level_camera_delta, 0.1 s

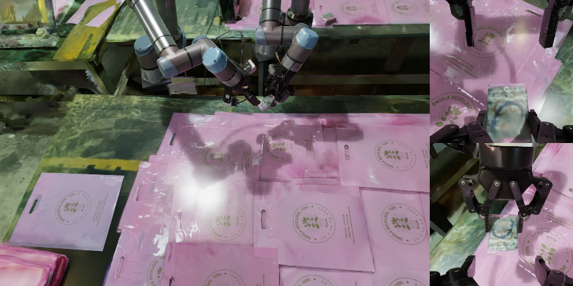R 58 931 866, 44 88 19, 39 0 -92, 76. L 130 990 899, -44 88 -19, -40 0 92, 57. Camera 1147, -9 82 57, 99 11 0

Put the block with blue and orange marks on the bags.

R501499501500500500501 L500498499500500500459
